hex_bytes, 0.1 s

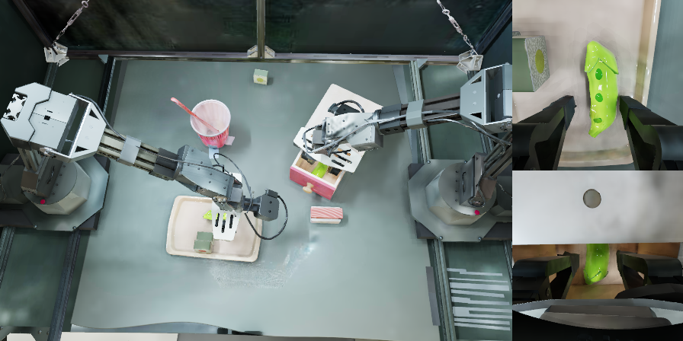R 153 915 392, 8 99 12, 85 0 -53, 39. L -81 935 266, -2 100 0, 10 0 100, 41. Camera 955, -1 92 38, 100 1 0

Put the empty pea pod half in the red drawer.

81B7FF72080781F80660282C7F77678067DE76833E
